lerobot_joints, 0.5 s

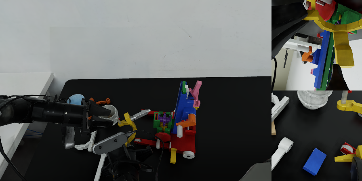R joints 79 118 -70 -67 54 99, 242 70 137, 76 4 -65, 28 -92 27, 8. L joints 7 102 -50 -73 68 -60, 314 132 197, 16 -87 -46, 95 27 -19, 44. Camera 20 25 635, 68 3 -73, -1 -100 -4
{"right_j1.pos": 78.8, "right_j2.pos": 118.0, "right_j3.pos": -69.6, "right_j4.pos": -67.1, "right_j5.pos": 54.4, "right_j6.pos": 99.1, "right_grip.pos": 8, "left_j1.pos": 6.9, "left_j2.pos": 102.1, "left_j3.pos": -49.7, "left_j4.pos": -72.8, "left_j5.pos": 68.5, "left_j6.pos": -60.2, "left_grip.pos": 44}

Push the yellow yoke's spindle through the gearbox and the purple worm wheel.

{"right_j1.pos": 78.8, "right_j2.pos": 118.0, "right_j3.pos": -69.6, "right_j4.pos": -67.1, "right_j5.pos": 54.4, "right_j6.pos": 99.1, "right_grip.pos": 0, "left_j1.pos": 6.3, "left_j2.pos": 103.1, "left_j3.pos": -50.1, "left_j4.pos": -72.3, "left_j5.pos": 68.7, "left_j6.pos": -60.5, "left_grip.pos": 44}
